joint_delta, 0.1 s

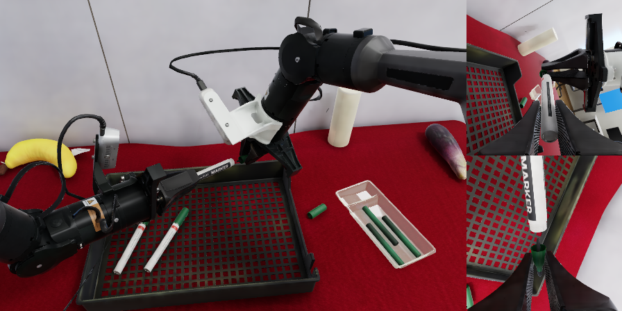R joints 26 121 -98 8 52 -95, 428 -44 150, 24 31 -92, 83 44 36, 10. L joints -15 114 -38 46 -65 -78, 366 58 165, 54 -83 -16, -27 -35 90, 13. Camera -16 6 570, 73 -4 -69, -8 -100 -3

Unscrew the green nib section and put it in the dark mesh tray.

R502498502497503501490 L500500500500500502487
